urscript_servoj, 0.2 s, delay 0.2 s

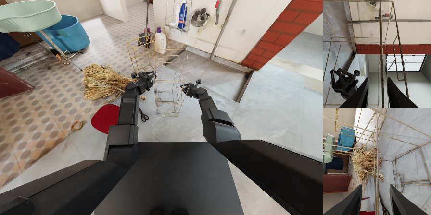R joints -32 1 -14 -35 -53 23 46, 712 -133 227, 66 66 -36, -2 -46 -89, 40. L joints 18 3 1 82 88 10 -42, 664 74 399, 75 -66 1, 0 2 100, 28. Torso joints 320. Base. Camera 218 26 773, 50 1 -87, 0 -100 -1
servoj([-0.5612, 0.0202, -0.2399, -0.6189, -0.9326, 0.4056, 0.8001]) # right
rq_move(154) # right
servoj([0.3099, 0.0491, 0.0237, 1.4359, 1.5400, 0.1784, -0.7385]) # left
rq_move(185) # left
set_torso([0.320])
set_base([0.000, 0.000, 0.0000])

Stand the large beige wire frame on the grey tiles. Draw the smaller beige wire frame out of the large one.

servoj([-0.5865, 0.0200, -0.2325, -0.5635, -0.9249, 0.4238, 0.7752]) # right
rq_move(153) # right
servoj([0.3241, 0.0279, -0.0284, 1.4150, 1.5862, 0.1726, -0.6946]) # left
rq_move(182) # left
set_base([0.000, 0.000, -0.0001])
